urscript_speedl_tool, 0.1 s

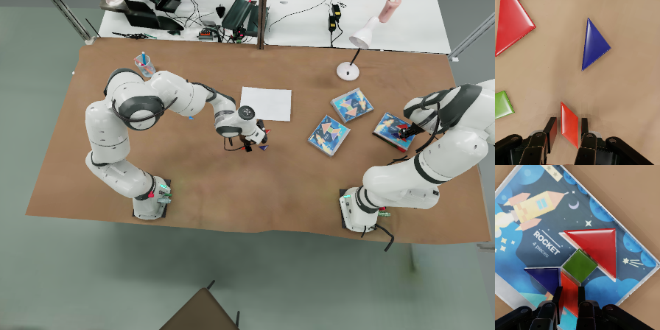R 854 1132 528, 0 100 0, 99 0 15, 19. L -9 1155 483, 0 100 0, 23 0 -97, 32. Camera 1172, 0 95 31, 100 0 0

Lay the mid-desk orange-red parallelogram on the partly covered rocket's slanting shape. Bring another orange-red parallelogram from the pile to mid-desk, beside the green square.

speedl(in_tool([0.006, 0.000, 0.002, 0.00, 0.00, 0.00]), a=5) # right
rq_move(166) # right
speedl(in_tool([-0.004, -0.009, -0.090, 0.00, 0.00, 0.00]), a=5) # left
rq_move(164) # left
